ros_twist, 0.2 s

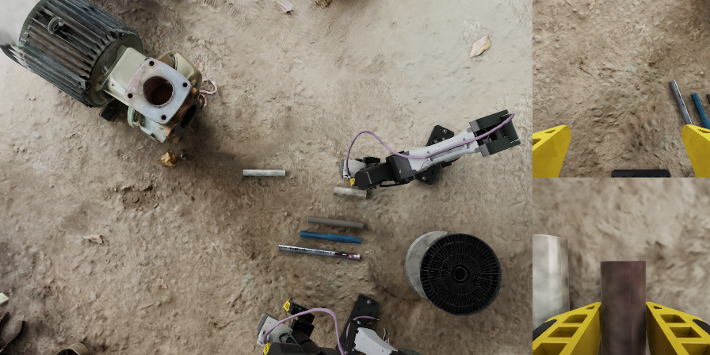R 215 -136 24, 37 13 -92, 32 -95 0, 34. L 272 352 311, 47 0 -88, -2 -100 -1, 94. Camera 422 111 1404, 4 -8 -100, -90 -43 0

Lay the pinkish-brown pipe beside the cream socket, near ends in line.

right_twist: {linear: {x: 0.000, y: 0.000, z: 0.000}, angular: {x: 0.00, y: 0.00, z: 0.00}}
right_gripper: {position: 0.000}
left_twist: {linear: {x: 0.000, y: 0.000, z: 0.000}, angular: {x: 0.00, y: 0.00, z: 0.00}}
left_gripper: {position: 0.094}
